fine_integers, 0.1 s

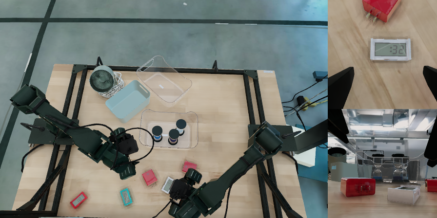R -252 -61 61, 23 46 -86, 90 -44 0, 78. L -123 115 139, 19 -53 -83, 95 33 1, 72. Camera -331 2 1014, 42 0 -91, 2 -100 1
-25158,-6050,6054,-23645,-14738,-6583,7834,-12308,11475,13942,15217,21295,-4565,7174

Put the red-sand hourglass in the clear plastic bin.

-25151,-6032,6064,-23643,-14721,-6571,7976,-15352,16943,13848,15233,21613,-4322,7202
